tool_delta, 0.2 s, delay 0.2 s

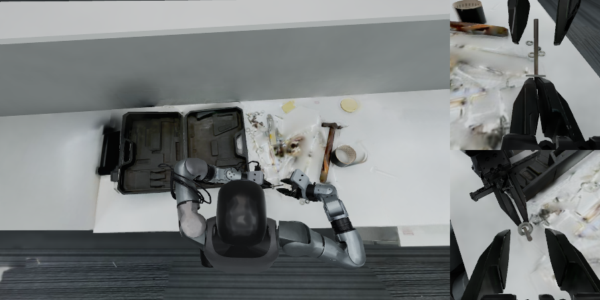R 207 907 173, -75 59 29, 51 24 83, 34. L 168 941 178, 93 33 -17, -17 -1 -99, 3. Camera 1022, -1 94 33, 100 1 0

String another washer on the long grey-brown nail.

R473505486499485493501 L500500500500500500497
